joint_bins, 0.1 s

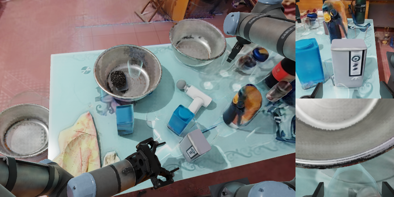R joints -98 -119 -90 -61 90 -51, 622 -610 70, 0 0 -100, 68 -74 0, 88. L joints -133 -120 -143 53 60 15, 193 -161 119, 21 -88 -42, -97 -23 0, 88. Camera 78 4 751, 47 -18 -86, -20 -97 9

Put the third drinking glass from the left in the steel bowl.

128 128 128 128 128 128 255 128 128 128 128 128 128 255
